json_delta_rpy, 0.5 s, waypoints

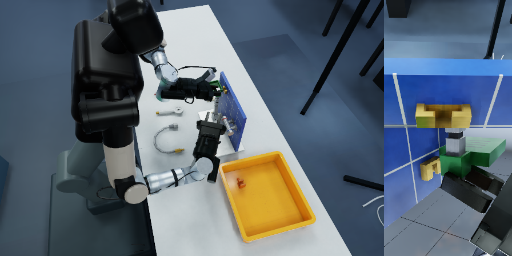R 354 -82 248, 48 86 14, -88 48 3, 36. L 415 58 245, 94 1 -35, 1 -100 0, 26. Camera 92 -727 1114, 15 57 -81, 97 -26 0

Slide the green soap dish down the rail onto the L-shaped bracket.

{"right": {"position": {"x": 0.0, "y": 0.1, "z": 0.1}, "rotation": {"roll": 0.0, "pitch": -0.1, "yaw": 0.1}}, "left": {"position": {"x": -1.5, "y": 0.7, "z": -78.5}, "rotation": {"roll": 0.1, "pitch": 0.5, "yaw": 0.2}, "grip": 0.00}}
